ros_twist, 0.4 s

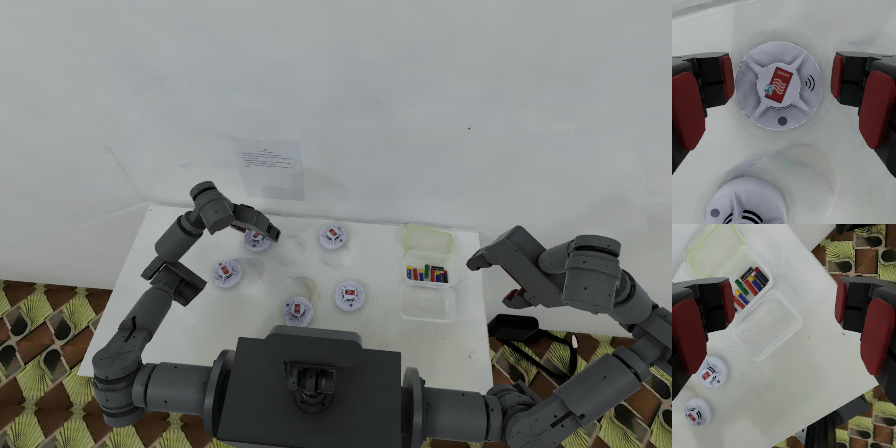R 346 -423 286, 30 0 -95, -65 -73 -21, 106. L 572 272 46, 32 -11 -94, -29 -96 1, 106. Camera -135 -40 1271, 53 4 -85, 9 -100 1

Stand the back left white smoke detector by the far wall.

right_twist: {linear: {x: 0.000, y: 0.000, z: 0.000}, angular: {x: 0.00, y: 0.00, z: 0.00}}
right_gripper: {position: 0.106}
left_twist: {linear: {x: 0.003, y: 0.002, z: -0.012}, angular: {x: 0.00, y: 0.00, z: 0.00}}
left_gripper: {position: 0.106}
